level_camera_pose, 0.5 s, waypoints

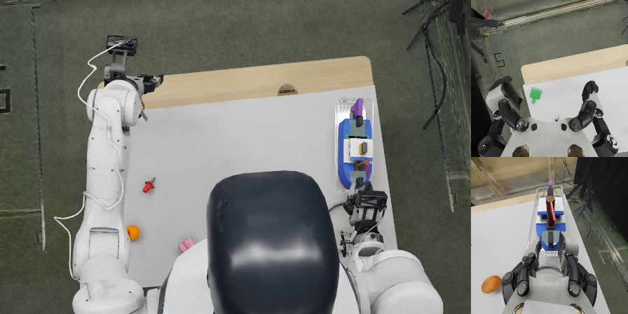R 327 1522 179, 0 35 94, 99 10 -3, 33. L -251 1426 445, 4 83 56, 100 0 -7, 120. Camera 1625, 0 99 16, 100 0 0
R582881295500535594599510497033 L437856361504583556600500493120

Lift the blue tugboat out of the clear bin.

R582881297499535594599510497032
